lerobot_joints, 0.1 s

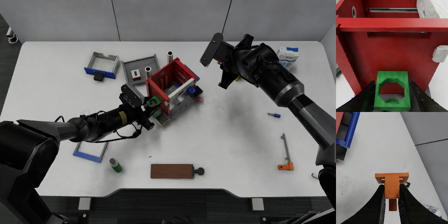R joints 28 97 -84 -20 46 -30, 433 -143 234, 61 7 -79, 73 -43 53, 13. L joints -22 106 -40 39 -38 -14, 367 72 94, 58 -65 -49, -75 -67 0, 32. Camera -14 16 840, 43 1 -90, 2 -100 0
{"right_j1.pos": 28.2, "right_j2.pos": 97.0, "right_j3.pos": -84.3, "right_j4.pos": -20.0, "right_j5.pos": 46.1, "right_j6.pos": -29.7, "right_grip.pos": 13, "left_j1.pos": -21.7, "left_j2.pos": 106.0, "left_j3.pos": -39.6, "left_j4.pos": 39.0, "left_j5.pos": -38.2, "left_j6.pos": -14.5, "left_grip.pos": 32}

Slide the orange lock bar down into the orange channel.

{"right_j1.pos": 31.4, "right_j2.pos": 96.3, "right_j3.pos": -90.5, "right_j4.pos": -11.0, "right_j5.pos": 45.4, "right_j6.pos": -26.9, "right_grip.pos": 0, "left_j1.pos": -21.7, "left_j2.pos": 106.0, "left_j3.pos": -39.6, "left_j4.pos": 39.0, "left_j5.pos": -38.2, "left_j6.pos": -14.5, "left_grip.pos": 0}
